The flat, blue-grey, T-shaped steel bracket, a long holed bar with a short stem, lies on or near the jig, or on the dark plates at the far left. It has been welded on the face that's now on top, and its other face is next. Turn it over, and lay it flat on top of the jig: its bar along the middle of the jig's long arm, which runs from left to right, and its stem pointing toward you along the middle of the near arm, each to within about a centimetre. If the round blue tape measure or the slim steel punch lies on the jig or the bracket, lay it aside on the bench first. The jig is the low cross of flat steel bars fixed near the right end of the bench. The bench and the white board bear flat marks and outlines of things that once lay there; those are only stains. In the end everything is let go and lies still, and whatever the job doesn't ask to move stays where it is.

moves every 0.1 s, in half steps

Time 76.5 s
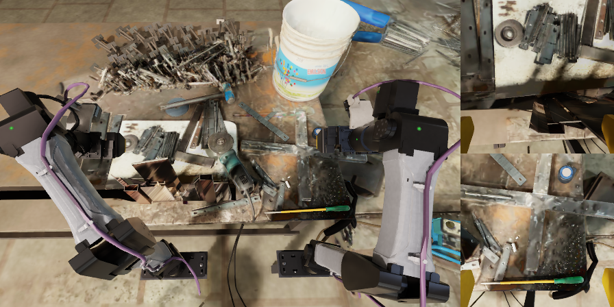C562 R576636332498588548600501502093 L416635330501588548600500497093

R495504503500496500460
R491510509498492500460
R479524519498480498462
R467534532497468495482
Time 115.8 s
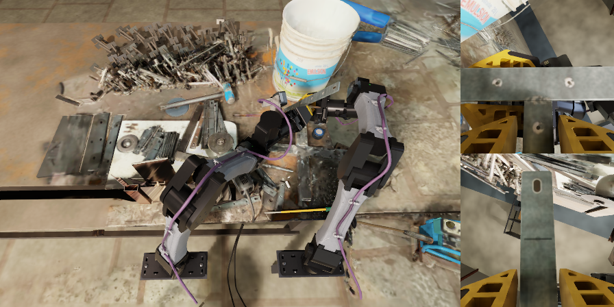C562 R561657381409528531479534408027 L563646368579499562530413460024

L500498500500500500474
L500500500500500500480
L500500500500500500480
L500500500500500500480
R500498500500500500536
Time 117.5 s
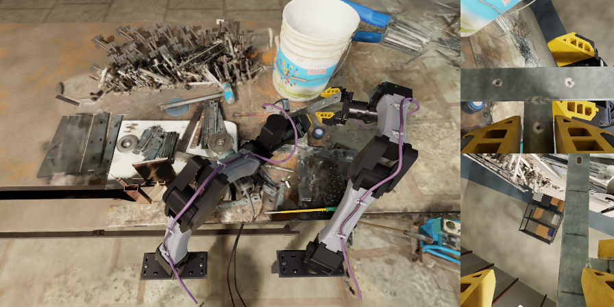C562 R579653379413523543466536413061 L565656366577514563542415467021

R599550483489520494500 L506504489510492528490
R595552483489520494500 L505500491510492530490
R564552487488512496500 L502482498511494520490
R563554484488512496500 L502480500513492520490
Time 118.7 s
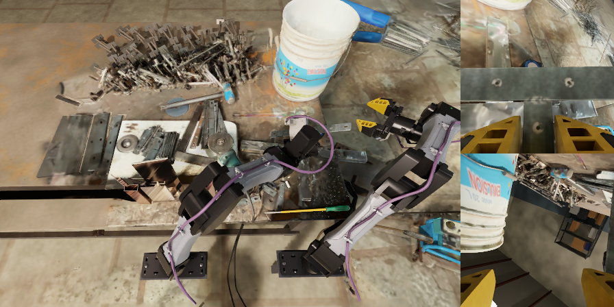C562 R612653370429523566443535426061 L571675358552551568582449475021

R530554488486504498500 L486540498503484555490
R528554488486504498500 L482538498503484555490
R526554489486504498500 L478540499502482557490
R524554489486504498500 L474540498500482559490
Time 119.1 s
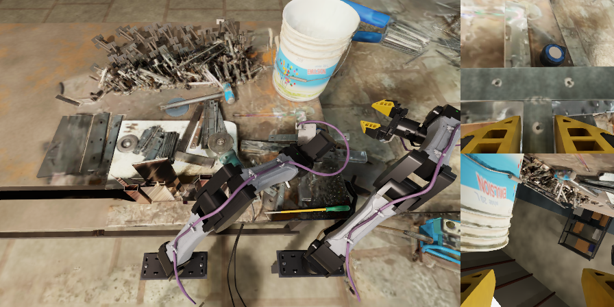C562 R615653369430523568441535427061 L573683357535563570593470480021

R524554489486504498500 L472544498500482559490
R524554489486504498500 L466544497500484557490
R519554491486502498500 L462532499502486545490
R517554492486502498500 L462526501501488536490
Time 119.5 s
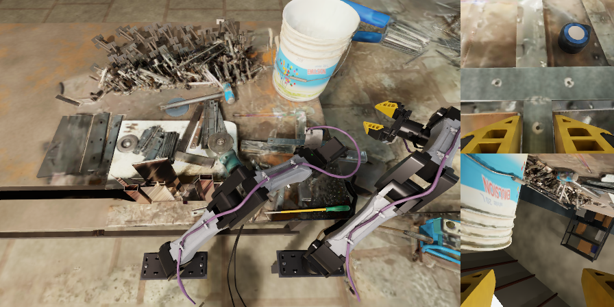C562 R617653368432523569439535429061 L574691356518570569598490484021

R515554494486502498500 L465518503502490529490
R515554494486502500500 L475510509505490521490
R515554492486502500500 L479508507505492519490
R515554492486502498500 L481506505506492517490
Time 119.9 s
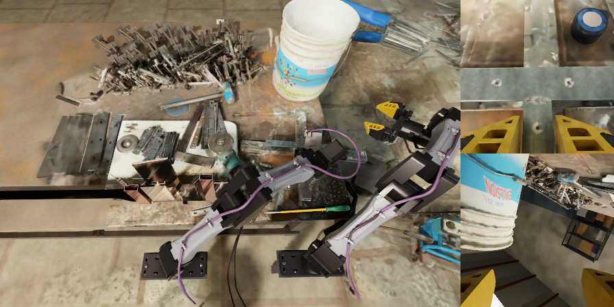C562 R618653368432523570439534429061 L573695356512571569599497486021

R513554494486502498500 L483504504506494515490
R513554494486500498500 L481504503506494513490
R513554496488500498500 L483502506507494511490
R513550496488500498500 L483500508507494509490
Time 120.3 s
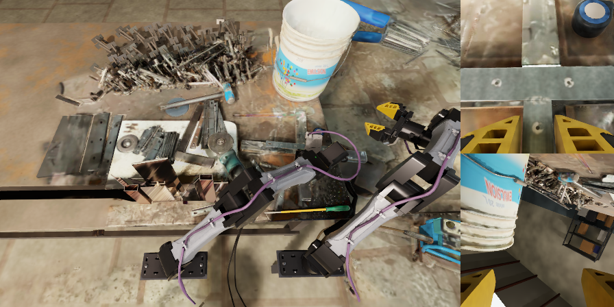C562 R618654367433523570438534429061 L573697355511572569599499486021

R511550495488500498500 L481496509507494509490
R511552495488500498500 L483492510507494509490
R511552495488500498500 L483490510507494507490
R511552495488500498500 L483490510507494507490
R511552495488500498500 L483488510507494507490
R511552495488500498500 L483488510507494507490
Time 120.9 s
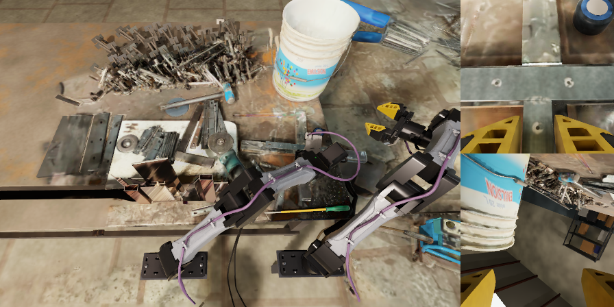C562 R619654367433523570438533429061 L573698355511572569599499486021

R508550497488500498500 L483488510507494507490
R506544499490498497500 L483488510507494507490
R504528499493498493500 L483488510507494507490
R502518498495498491500 L485490508507494507490
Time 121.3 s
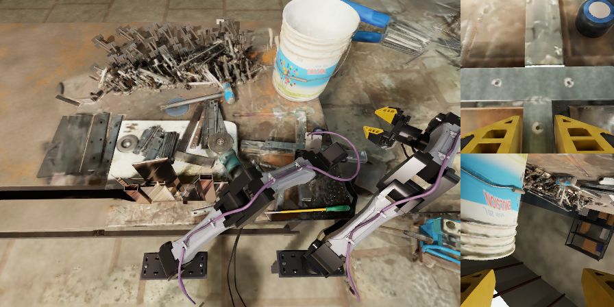C562 R619659367432524570437529428061 L573697356509571570599500487021

R502512498497498492500 L487492504505496507490
R502510498497498492500 L490494503
R502510498497498492500 L492496501
R500510498497498492500 L494496499
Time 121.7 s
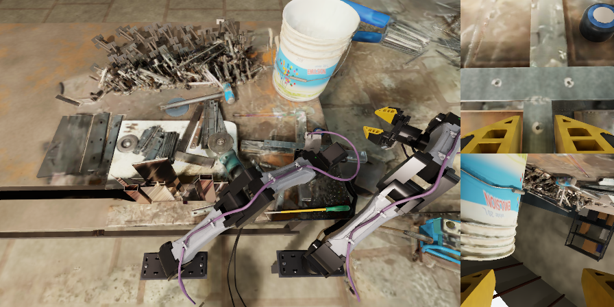C562 R619659367432524570437529428061 L572697357507570571599502488021

R502510498497498492500 L494496499
R502510498497498492500 L494496499
R502510498497498492500 L494496499
R502510498497498492500 L494496499
R502510498497498492500 L494498499
R502508500499498494500 L494496499
R502504500 L496496499
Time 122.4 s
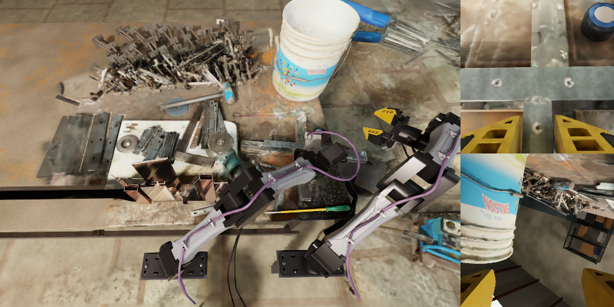C562 R620660367433527569438530428061 L572697356507570571599502488021

L496496499
L496496499
L496496499
L498496500
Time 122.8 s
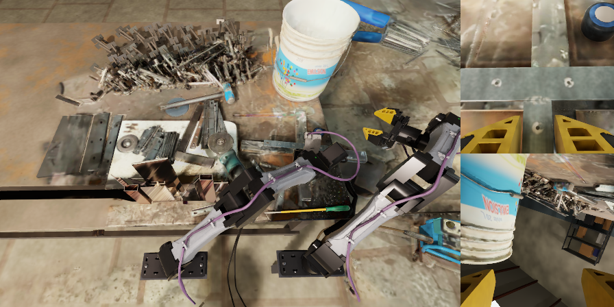C562 R620660367433527569439531427061 L572697356507570571599502488021

L496496499
L496496499
L496496499
L498496500
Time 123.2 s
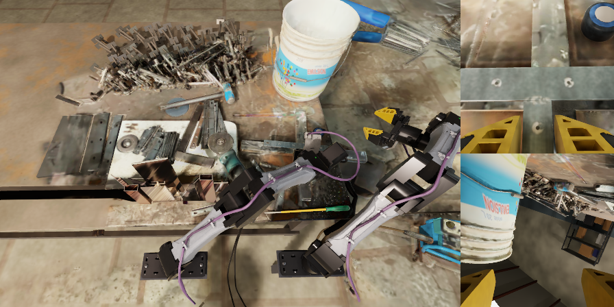C562 R620660367433527569439531428061 L571697356507570571599502488021

L506508501
L514516502
L520524503
L516530498502500502490
